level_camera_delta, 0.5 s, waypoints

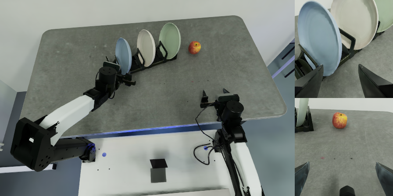R 310 730 417, -8 29 95, 100 -1 9, 94. L -118 669 493, 28 46 84, 95 1 -33, 49. Camera 831, -1 89 47, 100 1 0

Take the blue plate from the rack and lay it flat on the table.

L516501514497505501499
